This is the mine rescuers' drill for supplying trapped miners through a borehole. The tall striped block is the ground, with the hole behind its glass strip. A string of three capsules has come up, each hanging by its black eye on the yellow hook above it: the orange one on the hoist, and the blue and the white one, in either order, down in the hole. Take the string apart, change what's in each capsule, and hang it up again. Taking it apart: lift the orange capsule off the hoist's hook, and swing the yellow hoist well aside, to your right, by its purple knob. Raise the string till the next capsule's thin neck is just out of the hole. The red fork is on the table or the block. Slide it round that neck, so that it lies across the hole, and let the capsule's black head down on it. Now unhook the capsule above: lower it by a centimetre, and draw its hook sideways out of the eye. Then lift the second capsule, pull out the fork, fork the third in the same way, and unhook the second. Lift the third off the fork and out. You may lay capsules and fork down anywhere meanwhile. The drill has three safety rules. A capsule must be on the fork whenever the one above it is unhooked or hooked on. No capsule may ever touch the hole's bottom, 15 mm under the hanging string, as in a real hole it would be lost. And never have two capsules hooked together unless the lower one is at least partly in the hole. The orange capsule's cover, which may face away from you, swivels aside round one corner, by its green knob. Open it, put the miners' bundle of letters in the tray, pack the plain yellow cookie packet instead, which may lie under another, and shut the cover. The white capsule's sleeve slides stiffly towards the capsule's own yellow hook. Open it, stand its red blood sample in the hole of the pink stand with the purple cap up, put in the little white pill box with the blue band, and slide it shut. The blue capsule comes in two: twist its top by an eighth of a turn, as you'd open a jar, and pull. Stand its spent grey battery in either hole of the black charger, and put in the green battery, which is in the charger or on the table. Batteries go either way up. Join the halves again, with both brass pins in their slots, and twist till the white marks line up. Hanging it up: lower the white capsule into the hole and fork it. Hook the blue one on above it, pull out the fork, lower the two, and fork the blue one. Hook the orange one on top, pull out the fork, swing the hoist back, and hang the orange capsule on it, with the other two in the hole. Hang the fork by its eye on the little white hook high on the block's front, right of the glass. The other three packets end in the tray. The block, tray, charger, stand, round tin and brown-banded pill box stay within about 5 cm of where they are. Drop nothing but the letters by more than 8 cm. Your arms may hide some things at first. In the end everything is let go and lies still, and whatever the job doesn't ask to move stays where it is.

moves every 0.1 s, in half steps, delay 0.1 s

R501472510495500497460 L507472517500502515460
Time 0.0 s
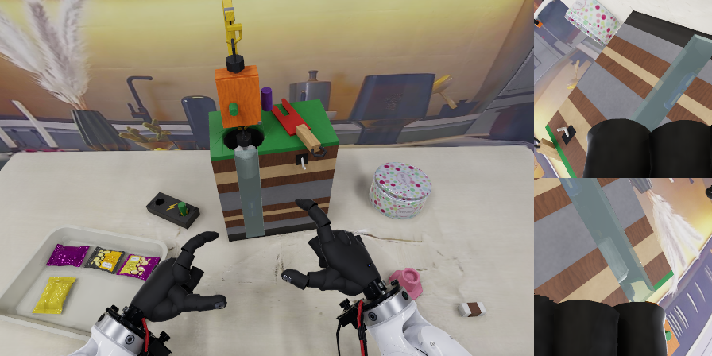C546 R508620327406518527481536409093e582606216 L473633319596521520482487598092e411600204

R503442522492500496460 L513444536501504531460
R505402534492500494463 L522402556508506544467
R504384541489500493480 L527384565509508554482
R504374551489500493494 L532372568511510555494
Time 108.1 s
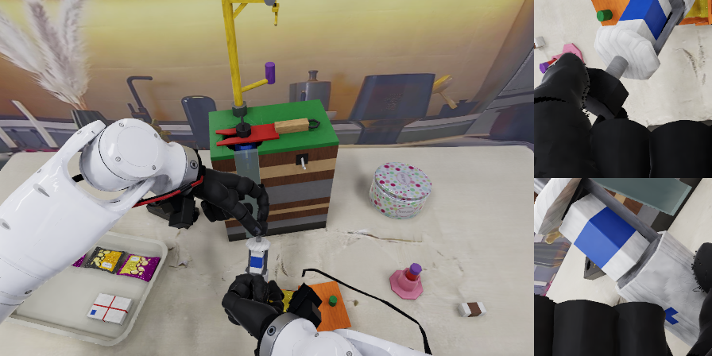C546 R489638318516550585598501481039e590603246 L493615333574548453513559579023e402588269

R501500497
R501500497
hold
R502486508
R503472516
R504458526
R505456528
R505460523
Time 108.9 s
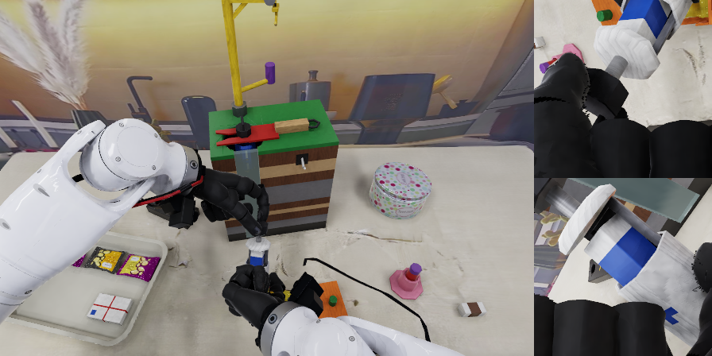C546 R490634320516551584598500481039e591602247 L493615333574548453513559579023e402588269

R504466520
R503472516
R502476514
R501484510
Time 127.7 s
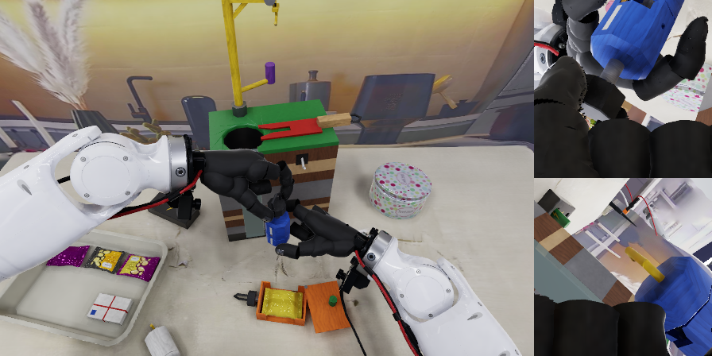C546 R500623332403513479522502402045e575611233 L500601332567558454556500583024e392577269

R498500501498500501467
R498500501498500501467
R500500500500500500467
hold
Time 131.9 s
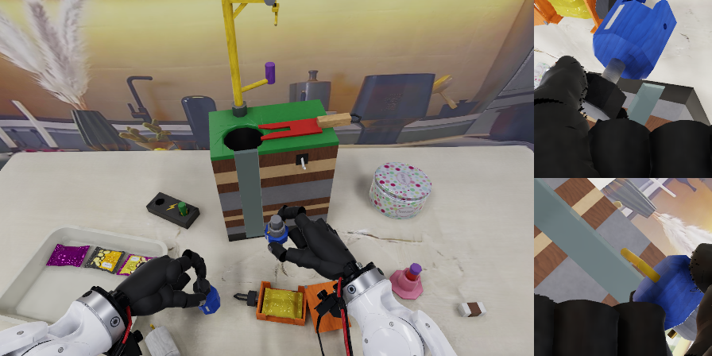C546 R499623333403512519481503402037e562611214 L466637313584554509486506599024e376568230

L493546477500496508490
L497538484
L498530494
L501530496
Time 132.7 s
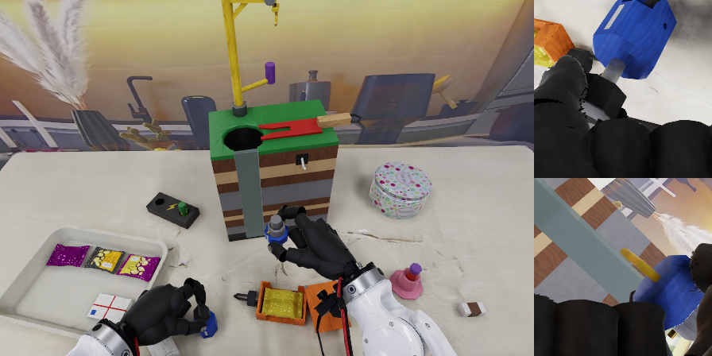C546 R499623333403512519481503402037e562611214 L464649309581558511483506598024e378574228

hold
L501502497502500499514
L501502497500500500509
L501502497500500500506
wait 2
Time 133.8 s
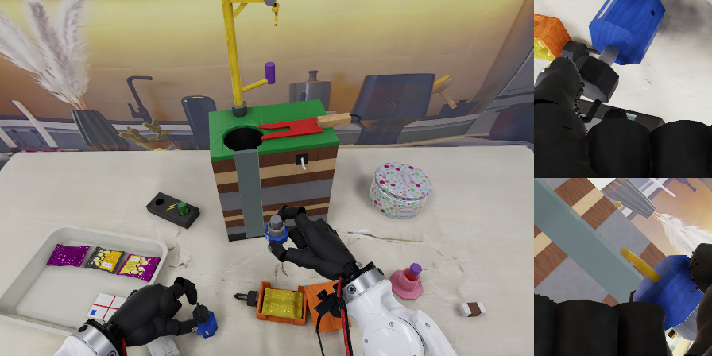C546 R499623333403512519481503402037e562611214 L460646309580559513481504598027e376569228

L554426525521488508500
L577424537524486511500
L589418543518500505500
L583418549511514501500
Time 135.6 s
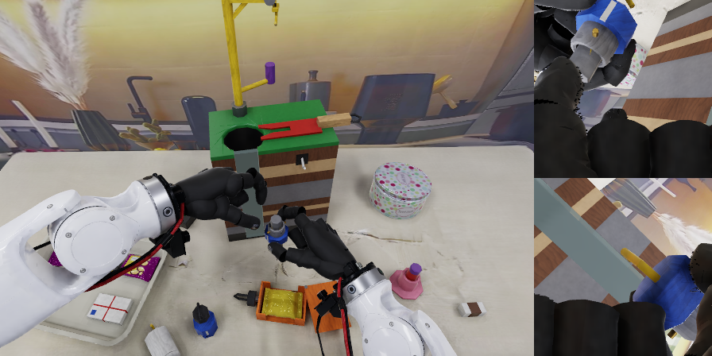C546 R499623333403512519481503402037e562611214 L493606334581556486519496598028e387583252

L534522494503498501500
L531520492503500501500
L529522491501500502500
L515514495
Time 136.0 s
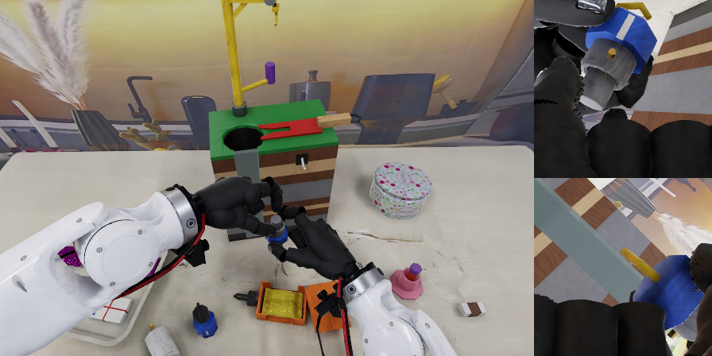C546 R499623333403512519481503402037e562611214 L499611333581558488519495598028e391587253

L505506496
L500502500
hold
L500502500500500500471
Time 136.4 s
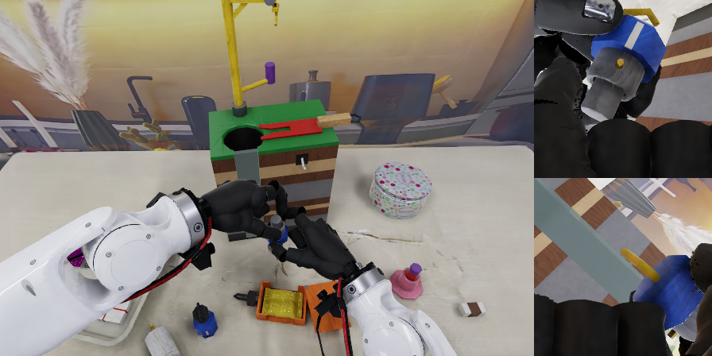C546 R499623333403512519481503402037e562611214 L501611332581558488519495598028e392588253

L500502500500500500471
L500502500501498502489
L500502500501498502489
L500502500498500501489
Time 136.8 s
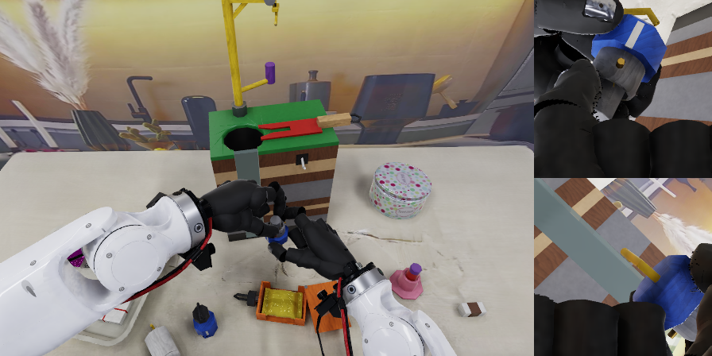C546 R499623333403512519481503402037e562611214 L501611332580558488518494598015e392588253

hold
hold
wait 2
L499478498
L499454498
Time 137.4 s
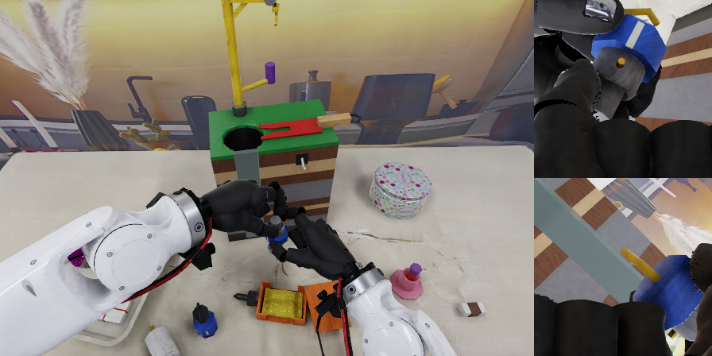C546 R499623333403512519481503402037e562611214 L501612332580558488518495598015e392588254

L499436496
L496432495
L456460495504492499490
L418486494506484498490
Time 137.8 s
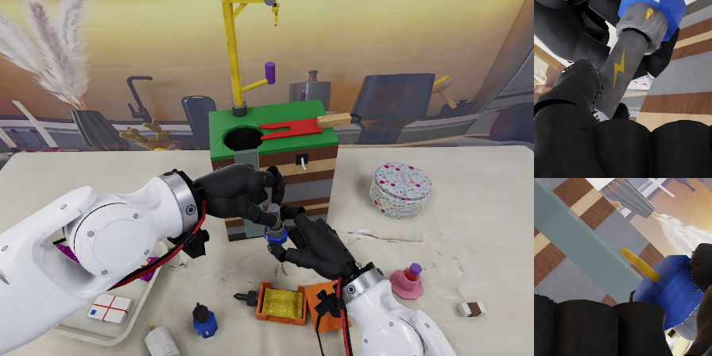C546 R499623333403512519481503402037e562611214 L499601331581558488517496598015e389585254

L401520525506472498490
L402532556505464496490
L400544569503460497490
L399548572503460497490e503512470
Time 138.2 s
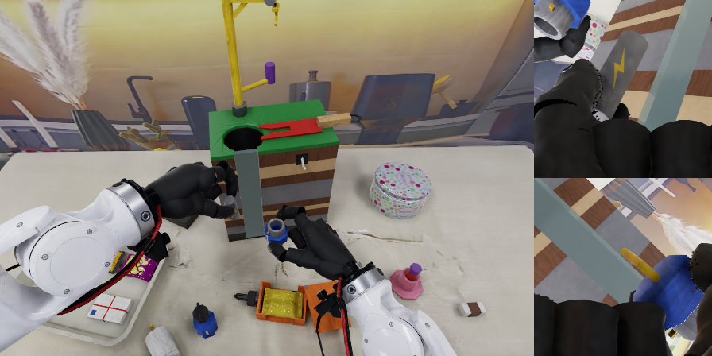C546 R499623333403512519481503402037e562611214 L479604339582556508496491600015e382579244

L403554572501464497490e512524477
L406558574499464498490
L408560575499466498490
L412564574497470499490
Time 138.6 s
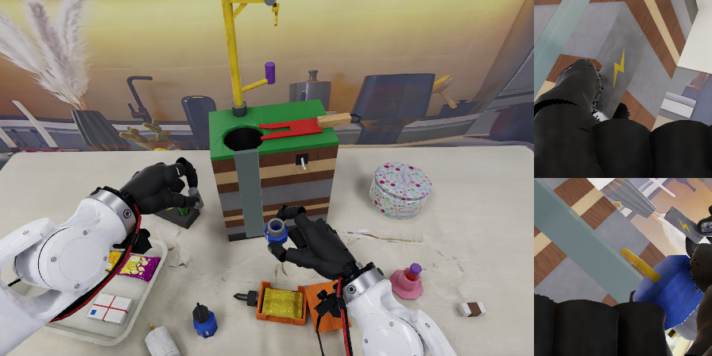C546 R499623333403512519481503402037e562611214 L460615354578555530470491595015e385583241

L415568575496472499490
L415566577496472499490
L419570576494472500490
L419572576494474500490
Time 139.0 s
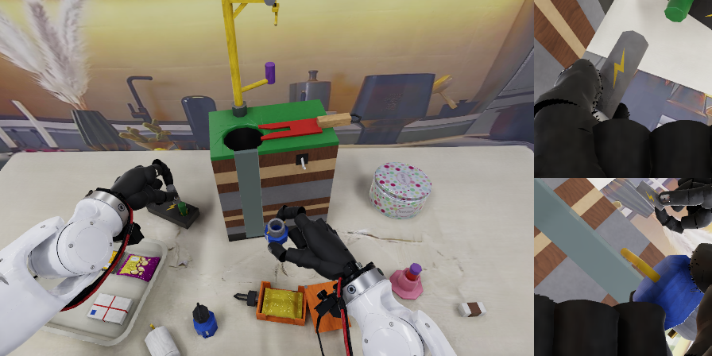C546 R499623333403512519481503402037e562611214 L443629369571555543451495587015e391589246

L424568572496476499490
L425566570496476499490
L443550553496482499490
L460534538496488501490
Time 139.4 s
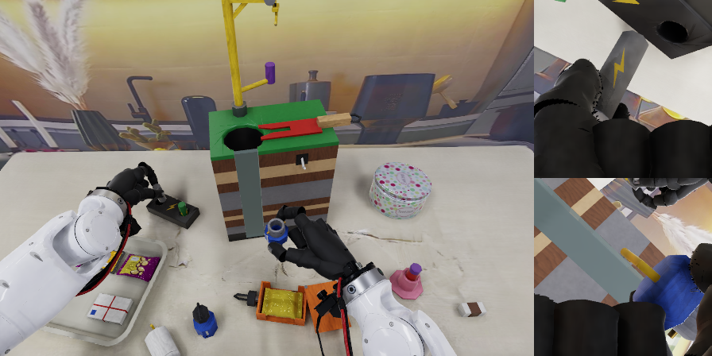C546 R499623333403512519481503402037e562611214 L428643383564556552438499578015e399594254

L479514519500494500490
L494502508
hold
L501496502
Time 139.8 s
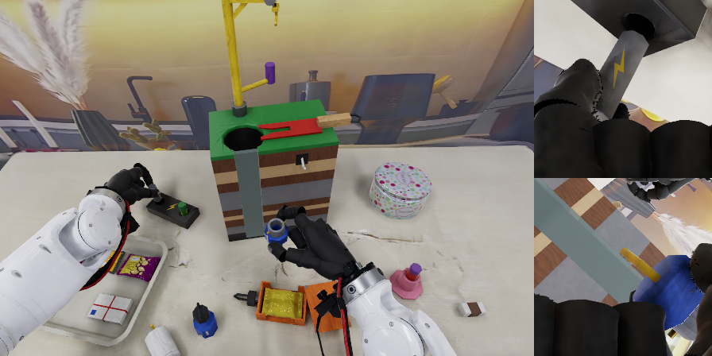C546 R499623333403512519481503402037e562611214 L424647386562557554435500576015e402595257

L501496502
L501496502
L501496502
L501496502
L501496502
L503496501
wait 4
L500512500498498501490
L502524499496498499490
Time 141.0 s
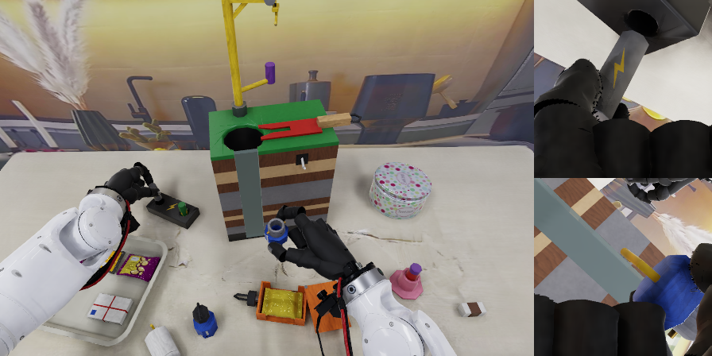C546 R499623333403512519481503402037e562611214 L425646386562557554435500576015e402595258

L502532499
L500532500
L499530498
L499530498
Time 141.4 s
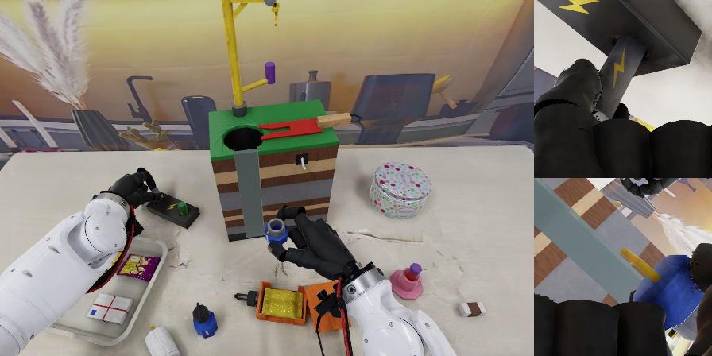C546 R499623333403512519481503402037e562611214 L425652386562557554434502575015e404596259

L498518501
L497506499
L499502498
hold
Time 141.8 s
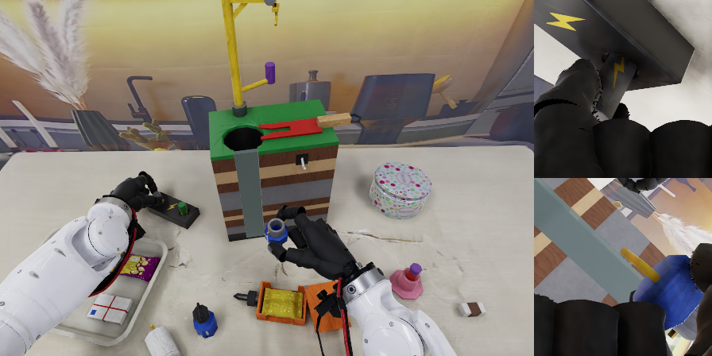C546 R499623333403512519481503402037e562611214 L425654387562557554434501575015e405597260

L499504498
L499504498
L499504498
L499504498
L499504498
hold
hold
L499502498500500500519
L499502498500500500519
L499502498500500500511
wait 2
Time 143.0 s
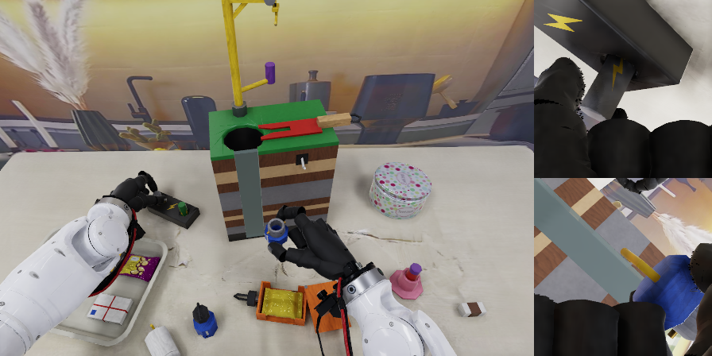C546 R499623333403512519481503402037e562611214 L425654386562557554434501575027e405596259

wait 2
L488486489
L474474477
L494472466500514500500
L525476459500530500500
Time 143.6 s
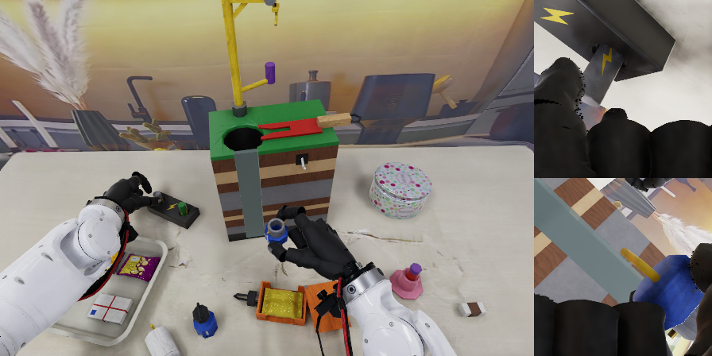C546 R499623333403512519481503402037e562611214 L422652383563557552436501576027e401595256

L548484460500538500500
L557492461501542502500
L548496472501534502500
L531496484503522501500
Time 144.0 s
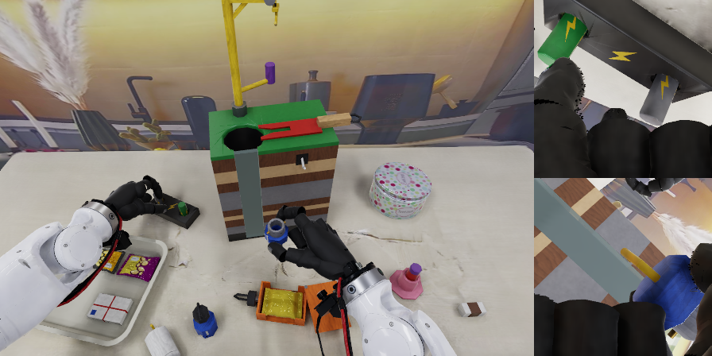C546 R499623333403512519481503402037e562611214 L432649375574557534458501591027e396592253

L513496496502510499500
hold
L499496503
L501496502
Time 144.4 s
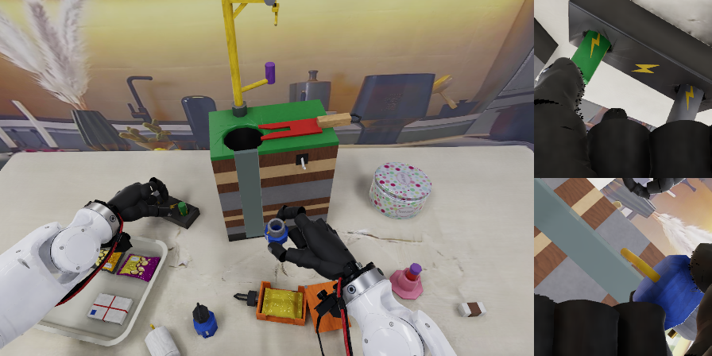C546 R499623333403512519481503402037e562611214 L434649373577557529465500594027e395591253

L501496502
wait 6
L510508505
L521516508
L530524509
L530524509
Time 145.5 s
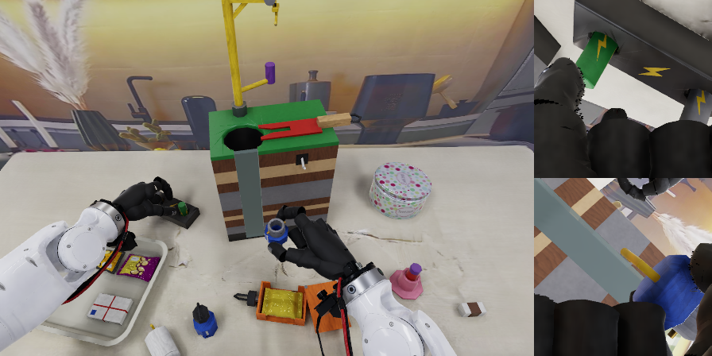C546 R499623333403512519481503402037e562611214 L437650374577557529465500594027e397592254

L528522510
L526520511
L514512506
L504506501
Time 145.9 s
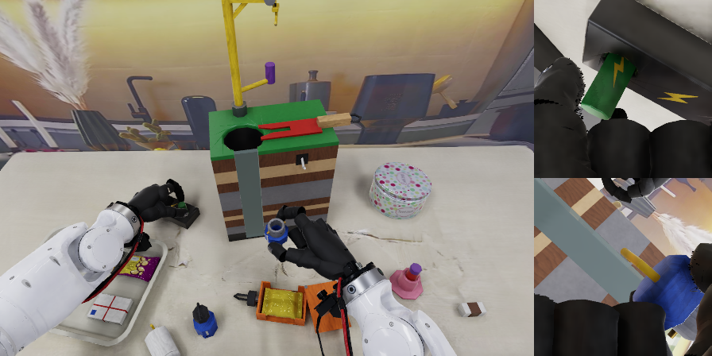C546 R499623333403512519481503402037e562611214 L443654377577557529465500594027e401595257

hold
hold
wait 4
L500500500500500500471
L500500500500500500471
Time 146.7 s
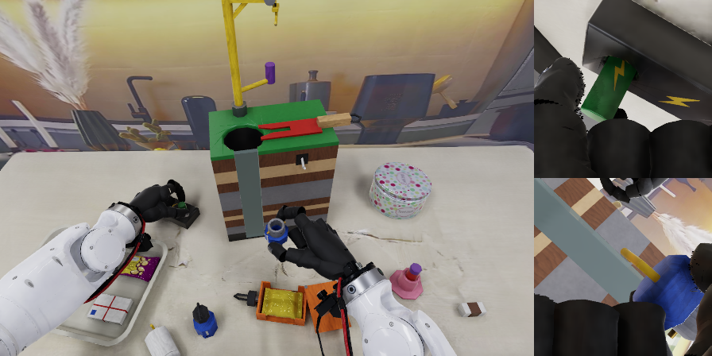C546 R499623333403512519481503402037e562611214 L443654377577557529465500594027e402595258

L500500500500500500489
L500500500500500500489
L500500500500500500489
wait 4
L500478500
L500454500
L503438489500504500490
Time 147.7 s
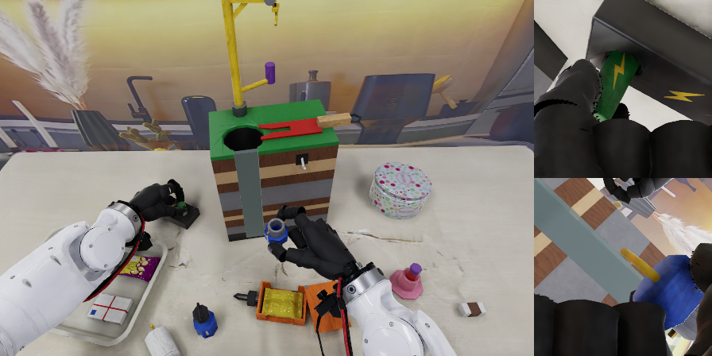C546 R499623333403512519481503402037e562611214 L443653377577558529465500594015e401595257

L509434476499508503490
L519420448497518505490
L528406424497528505490
L543404417497530505490
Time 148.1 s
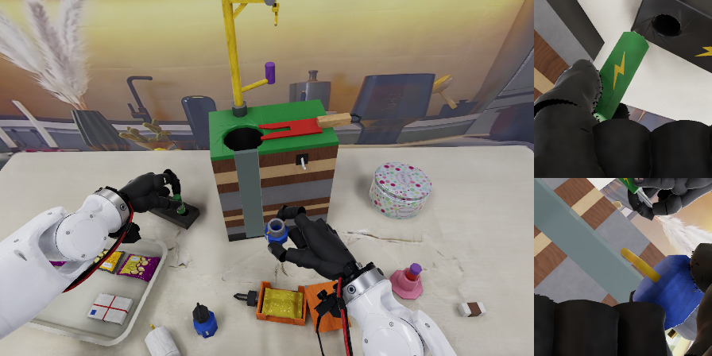C546 R499623333403512519481503402037e562611214 L445638369577560521473501596015e392588252

L560408418497528505490
L579414425497526505490
L592422431497524505490
L604428438499522503490
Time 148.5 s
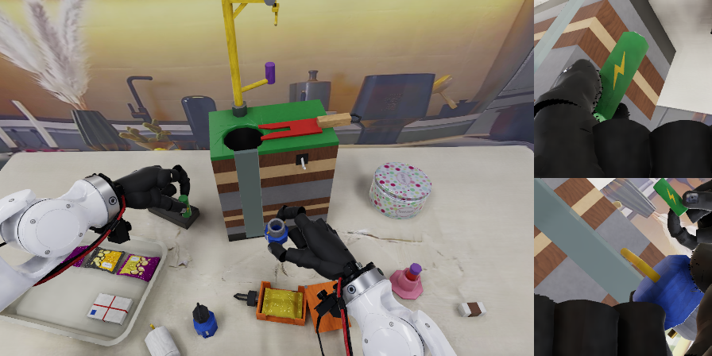C546 R499623333403512519481503402037e562611214 L457621353577564504492504600015e383580247

L608432443499520503490
L615436447499520503490e527526533
L617438451499520503490e537532543
L615440453499518503490
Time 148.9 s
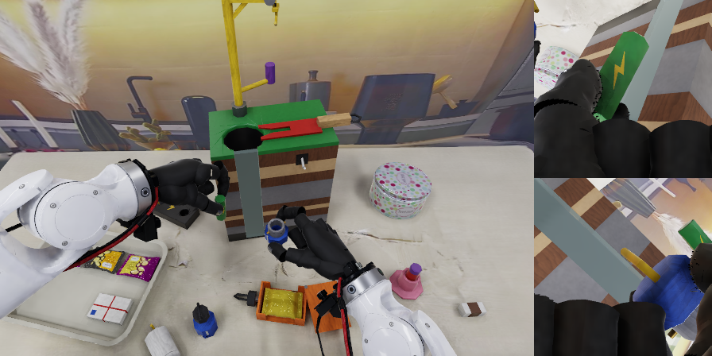C546 R499623333403512519481503402037e562611214 L479608342575566492505506600014e386581252

L611442454501518502490
L589456462501516502490
L566472471501510502490
L534500487
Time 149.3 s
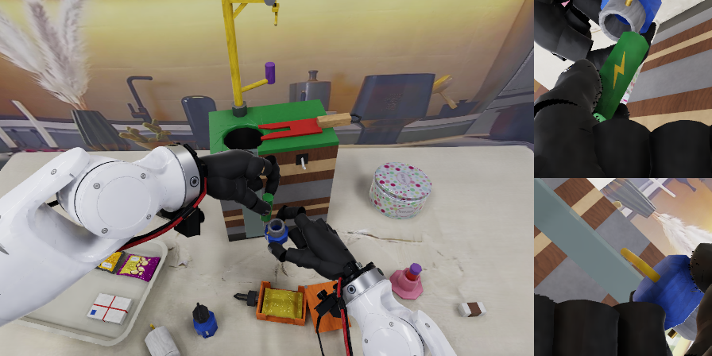C546 R499623333403512519481503402037e562611214 L498599334572567484515507599014e394585262

L515520493
L502520499
L501510497
hold
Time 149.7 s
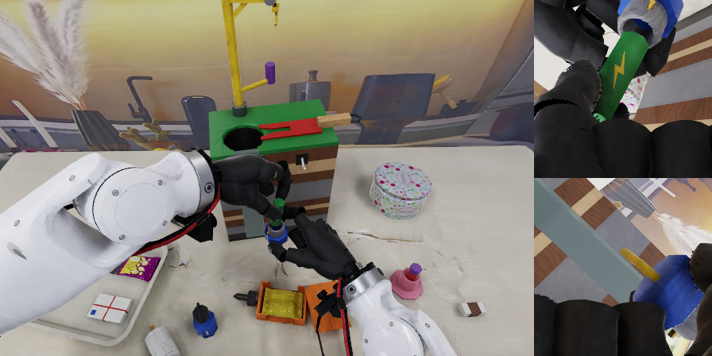C546 R499623333403512519481503402037e562611214 L502601332572568483517507598014e396586264

hold
L499506498496500499490
L500512500
L500514500494498500490
L500514500494498500490
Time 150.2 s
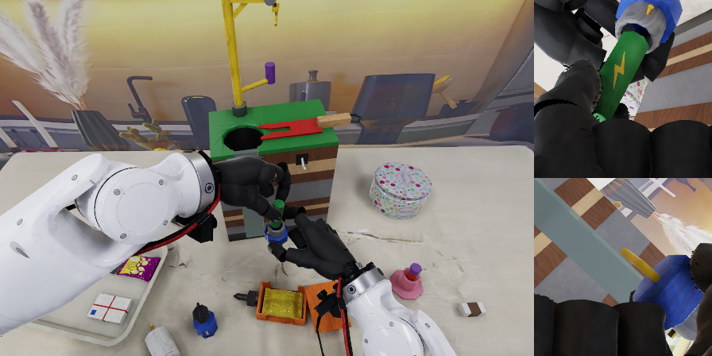C546 R499623333403512519481503402037e562611214 L502602333572567482516509598014e396587264

L504508501
L504504501499500498490
L502502499503500495490
L499504498505500494490
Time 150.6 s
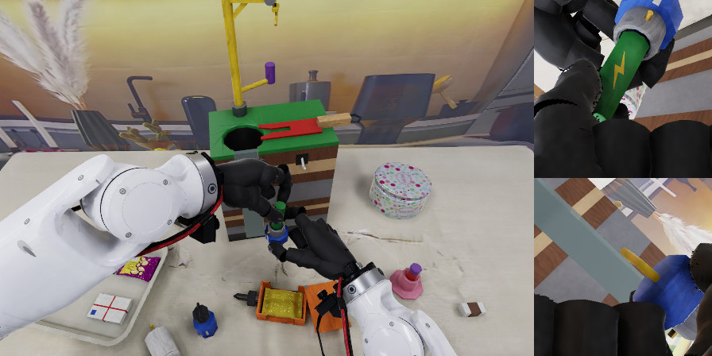C546 R500623333403512519481503402037e562611214 L502604333573566482516510598014e397588263

L497504497505500494490
L497502497505500494490
L497502497503500495490
L497502497503500495490
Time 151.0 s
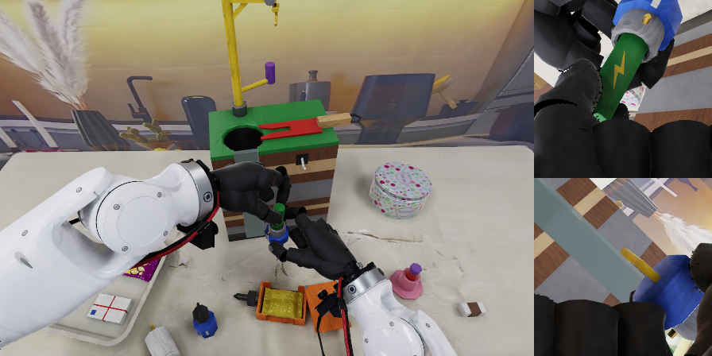C546 R500623333403512519481503402037e562611214 L502604333575564484516506599014e396588260

L497502497502500493490
L497502497504500492490
L497504497505502494490
L497504497503502495490
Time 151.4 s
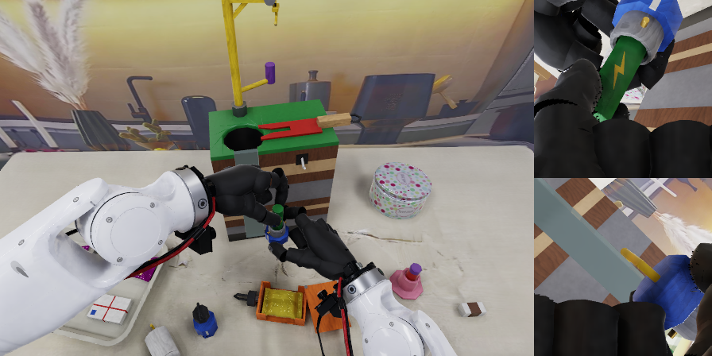C546 R500623333403512519481503402037e562611214 L502605332578561485517503599014e395589257

L497502499
hold
hold
hold
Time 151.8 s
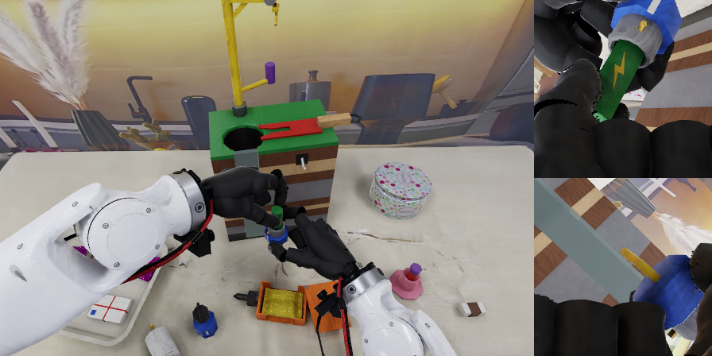C546 R499623333403512519481503402037e562611214 L501605332579560485517502599014e394589256

L499502498503500497490
L499504496505500494490
L497506497506502492490
L497506497506502492490
L497514499505500494490
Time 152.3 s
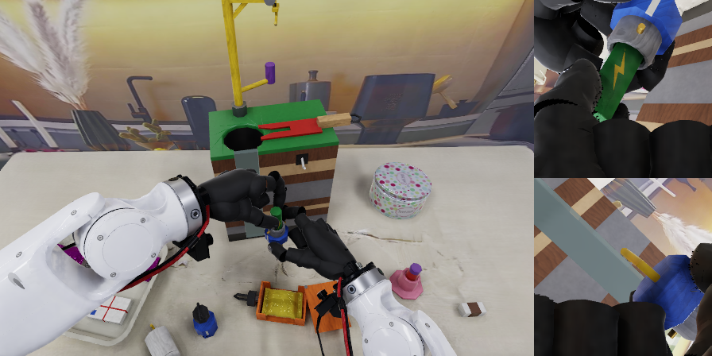C546 R499623333403512519481503402037e562611214 L501606332581557487518497598014e393589253

L499518498503500497490
L500524500
L500530500
L500522500
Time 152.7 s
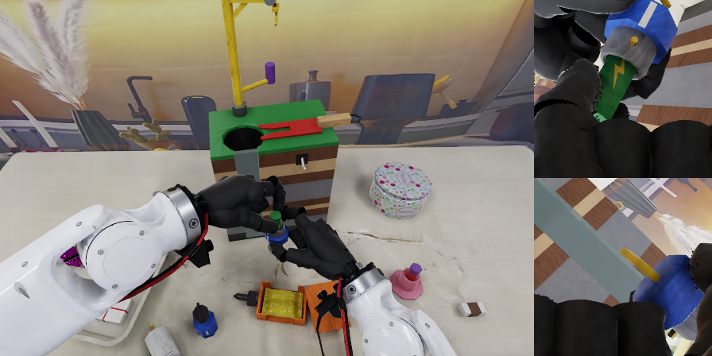C546 R500624333403512519481503402037e562611214 L501608332583555488518494598014e393590251

R497494499 L497518499
R497490499 L497514499
R497492499 L497514499
R498492501 L497514499
R498492501 L497514499
R498492501 L497514499
R498492501 L497514499
R498492501 L497514499
R498492501 L497514499
R498494501 L497514499
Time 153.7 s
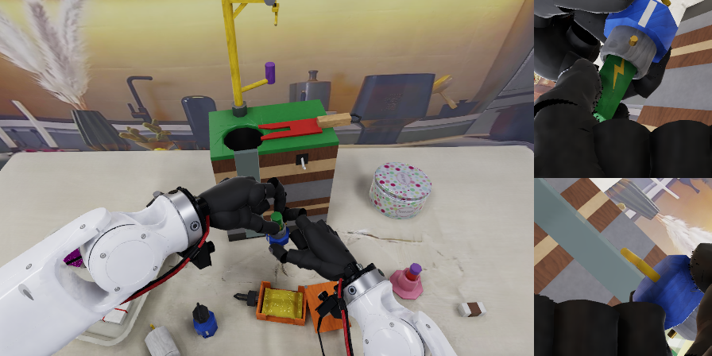C546 R500624333403512519481503402037e562611213 L501609332583554488518493598014e393590251

L497512499
R504512501 L499506498
R504512501 L499506498
R504512501 L499506498
R504512501 L499506498
R504512501 L500506500
R503510501
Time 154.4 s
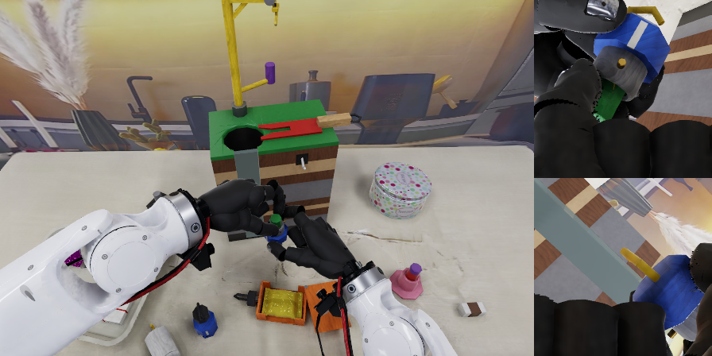C546 R499622333402511519482504402037e562611214 L501610332583555488518494598014e393590251

R503506501
R503504501
R503504501
R503504501 L500498500500502500523
R503504501 L500498500500502500523
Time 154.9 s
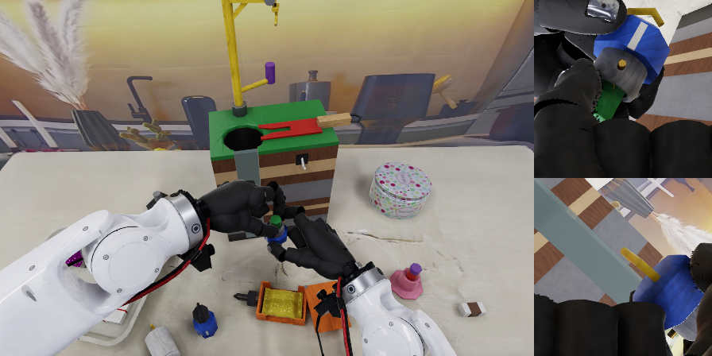C546 R499622333402512519482503402037e562611214 L501611332583555488518495598015e393590251

R503504501 L500496500499500498514
R503504501 L501494502
L501494502
L501494502
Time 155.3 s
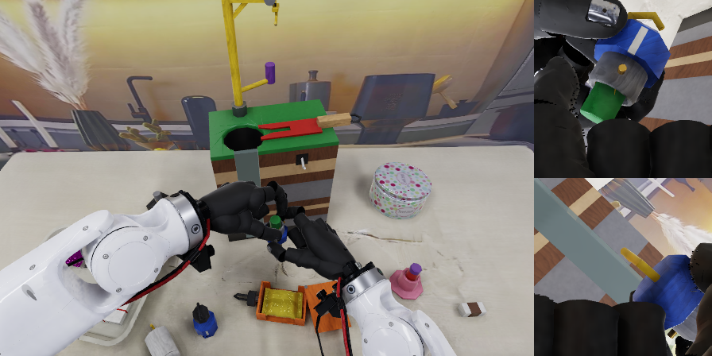C546 R499623333402512519481503402037e562611214 L501612332582555487519496598031e393590250

L501494502
L478480505
L454466508
L431482501499482496500
L421504487496468493500
L411534465490456488500
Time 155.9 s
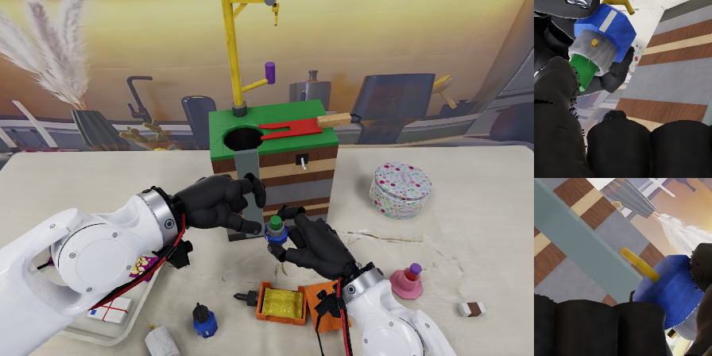C546 R499623333403512519481503402037e562611214 L492608333584553492513495599031e388586247

L405546459489444485500
L404562448487444485500
L405566446488446487500
L410576442489462497500e490464430
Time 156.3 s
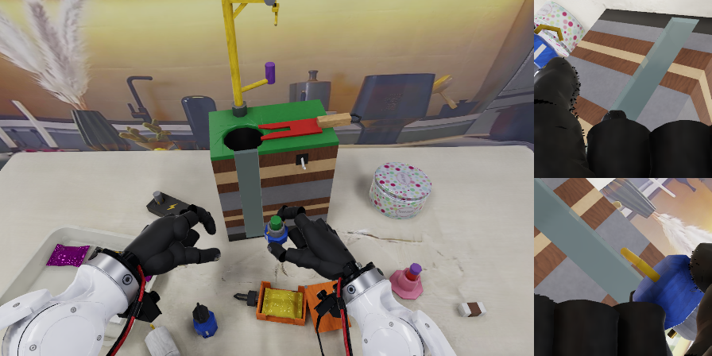C546 R499623333403512519481503402037e562611214 L470618325586544525471504596031e380576227

L421584435493478504500
L443586438498508515500
L466590437502534527500
L478568457503532524500
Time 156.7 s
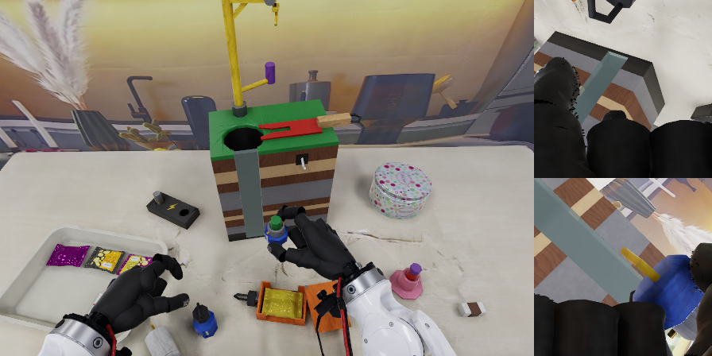C546 R499623333403512519481503402037e562611214 L457635312582550528466504594031e377569218

L488550468500522515500
L496522487502512506500
L497506499
L501496502
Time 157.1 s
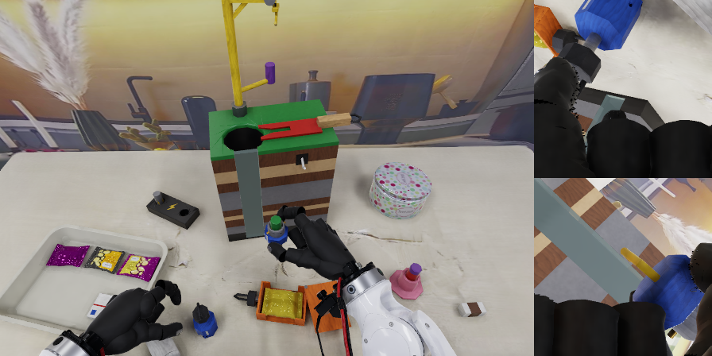C546 R499623333403512519481503402037e562611214 L454644306580557517479501598031e376566220

L501496504
L501496504
L501496504
L501496502
L501496502
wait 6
L514510504500496500500
L525518507500492500500
L533526504498490501500
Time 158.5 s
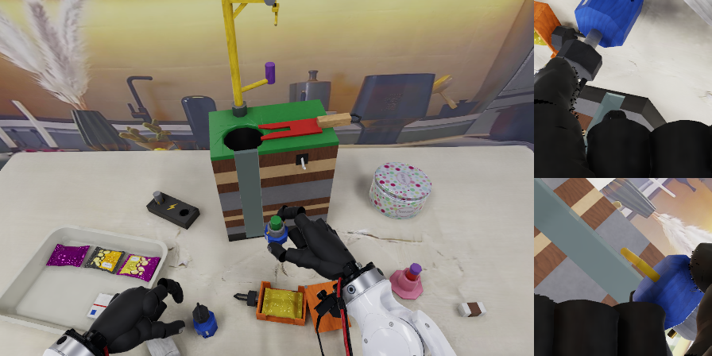C546 R499623333403512519481503402037e562611214 L456644307580557519477500597031e377569219

L533528506498490501500
L531526505500492500500
L528524504500492500500
L515514502
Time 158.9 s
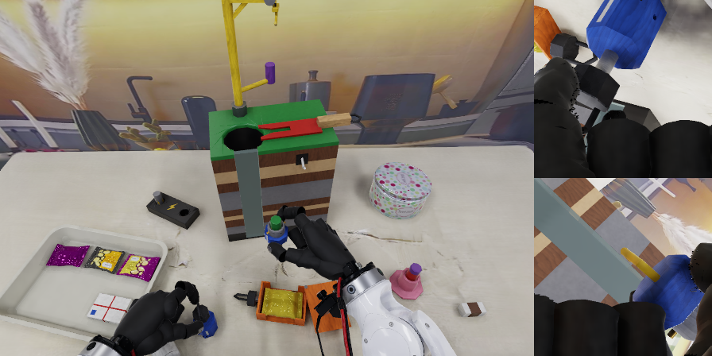C546 R499623333403512519481503402037e562611214 L463649309578557525470499596031e383579216

L506506500
hold
hold
hold
